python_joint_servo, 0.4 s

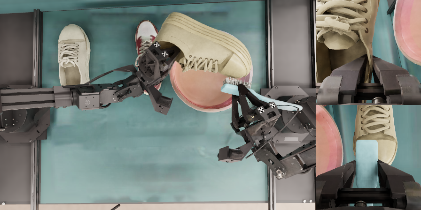R joints 37 -20 50 -73 94 43, 57 -215 259, 89 41 -20, 26 -9 96, 31. L joints 7 11 19 117 33 -48, 172 -65 224, 58 -78 -23, -28 7 -96, 3. Camera 4 -9 854, 3 0 -100, 0 -100 0
right.servo_j([0.641, -0.345, 0.872, -1.278, 1.632, 0.746])
right.gripper.move(0.031)
left.servo_j([0.123, 0.200, 0.331, 2.042, 0.569, -0.839])
left.gripper.move(0.003)

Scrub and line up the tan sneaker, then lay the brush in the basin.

right.servo_j([0.651, -0.332, 0.869, -1.295, 1.648, 0.764])
right.gripper.move(0.000)
left.servo_j([0.116, 0.227, 0.324, 2.036, 0.571, -0.839])
left.gripper.move(0.000)
